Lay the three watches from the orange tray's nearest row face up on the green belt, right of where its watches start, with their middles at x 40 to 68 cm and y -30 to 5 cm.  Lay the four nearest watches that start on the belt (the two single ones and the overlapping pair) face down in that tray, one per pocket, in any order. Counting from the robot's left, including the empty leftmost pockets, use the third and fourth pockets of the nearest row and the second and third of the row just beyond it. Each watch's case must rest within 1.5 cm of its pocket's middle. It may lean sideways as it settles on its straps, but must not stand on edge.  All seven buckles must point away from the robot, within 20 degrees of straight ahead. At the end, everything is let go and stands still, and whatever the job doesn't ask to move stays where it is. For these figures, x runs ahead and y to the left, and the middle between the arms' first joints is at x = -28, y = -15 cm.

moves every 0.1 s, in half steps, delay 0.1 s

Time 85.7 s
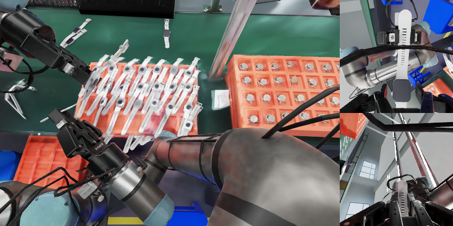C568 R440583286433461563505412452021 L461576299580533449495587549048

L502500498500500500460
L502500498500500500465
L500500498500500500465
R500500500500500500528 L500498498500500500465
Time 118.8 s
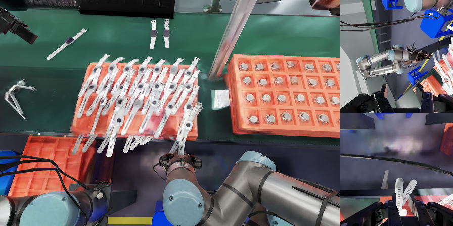C568 R509662277503589545400500507028 L430562316580533449495588548059

R504504499
hold
hold
hold
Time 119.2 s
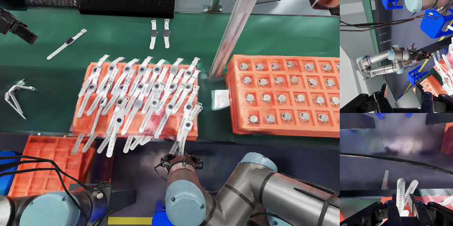C568 R509663277503589545400499507028 L430562316580533449495588548059

hold
R498516502
R498548509
R500576512
R502584512
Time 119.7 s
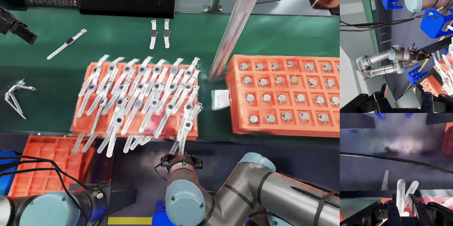C568 R509667278503589545400500507028 L430562316580533449495588548059

R504566507
R503544504
R502524502
R500512500
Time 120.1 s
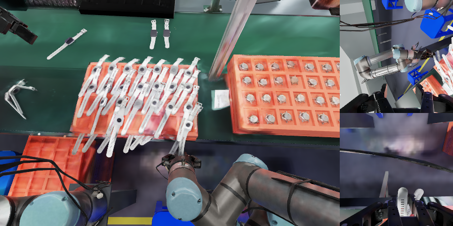C568 R510674278503589545400500507028 L430562316580533449495588548059

R500504500
hold
hold
R500500500500500500472
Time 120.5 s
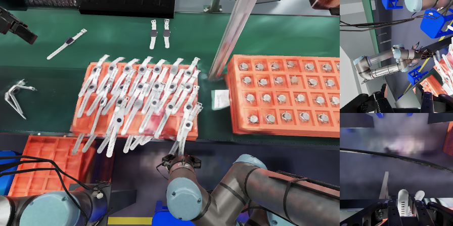C568 R510674278503589545400500507028 L430562316580533449495588548059

R500500500500500500472
R500500500500500500472
hold
R500500500500500500479
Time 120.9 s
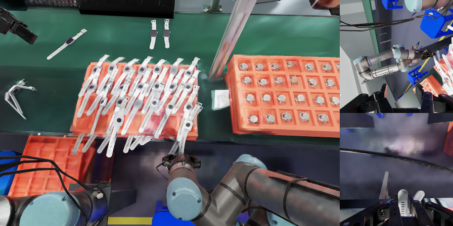C568 R510674278503589545400500507021 L430562316580533449495588548059

R500500500500500500479
R500500500500500500479
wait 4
R500492500
R500484500
R512466498
R522452496
R525424493
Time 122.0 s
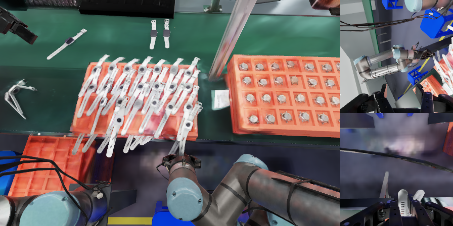C568 R510672278503589545400500507021 L430562316580533449495588548059

R525402493
R499388496509498513490
R474382501517498523490
R444384507526496536490
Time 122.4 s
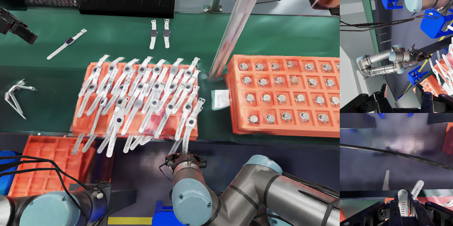C568 R512661277501589547400497507021 L430562316580533449495588548059

R424388509533496542490
R411392512537494550490
R405394513539494551490
R400396512539494553490
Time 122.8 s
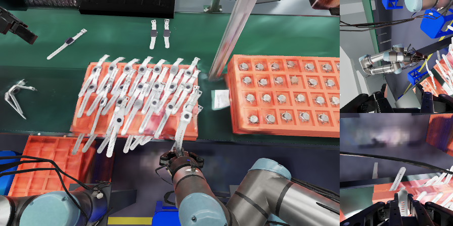C568 R503648279485580558402479503021 L430562316580533449495588548059

R402398512539494553490
R400398510540494555490
R402398510540494555490
R402398510540494555490
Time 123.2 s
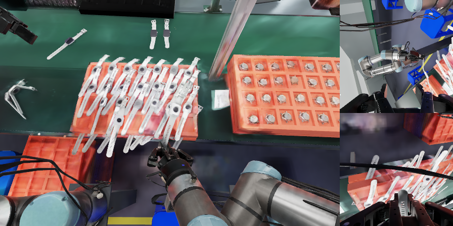C568 R491635281467564570409458496021 L430562316580533449495588548059

R402398510540494555490
R402398510540494555490
R402398510540494555490
R402398510538494556490
